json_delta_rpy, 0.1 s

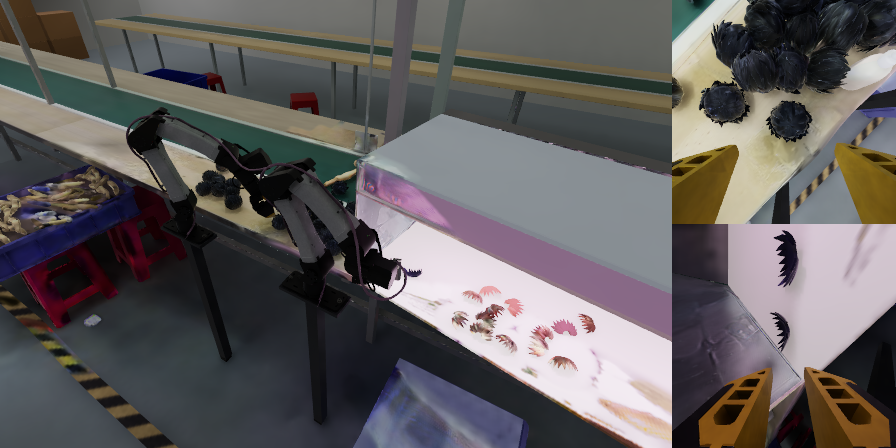R 127 -403 70, 73 7 -68, -64 -28 -72, 31. L 198 46 87, 33 -32 -89, -70 -71 0, 94. Camera -605 -729 825, 68 42 -60, 53 -85 0

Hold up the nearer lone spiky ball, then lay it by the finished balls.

{"right": {"position": {"x": 2.7, "y": 0.4, "z": -1.5}, "rotation": {"roll": 0.9, "pitch": 0.8, "yaw": -1.5}, "grip": 0.32}, "left": {"position": {"x": -0.2, "y": -2.1, "z": -1.0}, "rotation": {"roll": 0.5, "pitch": -0.4, "yaw": 1.7}}}
